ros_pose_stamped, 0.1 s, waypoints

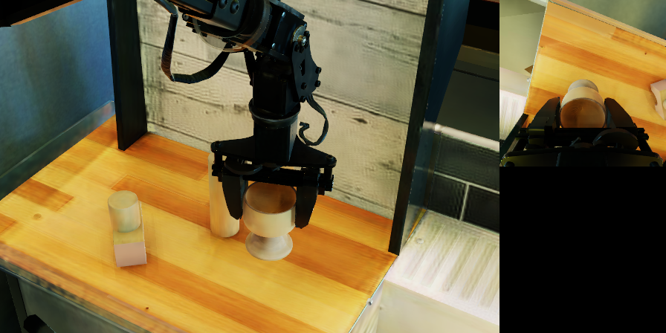R 330 18 104, 1 1 -100, -36 93 1, 48. Camera -100 -238 524, 67 43 -61, 54 -84 0
pose: {position: {x: 0.3300, y: 0.0182, z: 0.1042}, orientation: {x: -0.185, y: 0.983, z: 0.005, w: 0.006}}
gripper: {position: 0.0483}

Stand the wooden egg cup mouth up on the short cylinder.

pose: {position: {x: 0.3254, y: 0.0506, z: 0.1166}, orientation: {x: -0.194, y: 0.981, z: -0.002, w: 0.001}}
gripper: {position: 0.0416}
